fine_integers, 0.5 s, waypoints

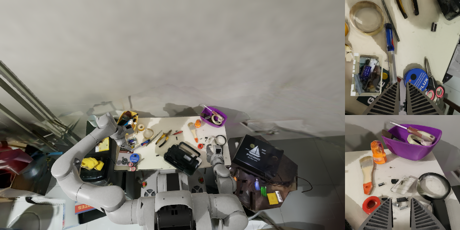R 421 -281 45, 77 -4 -64, -8 -100 -4, 35. L 435 279 84, -10 -19 -98, -90 -40 17, 12. Camera -82 -3 1302, 53 -2 -85, -6 -100 -2
42102,-28069,4461,-28375,1477,-13281,3528,43506,27906,8445,24587,-15838,317,1163

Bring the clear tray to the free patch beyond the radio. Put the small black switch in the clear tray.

42036,-28093,4413,-28378,1480,-13278,3592,47790,30251,5508,24934,-17346,2139,1254
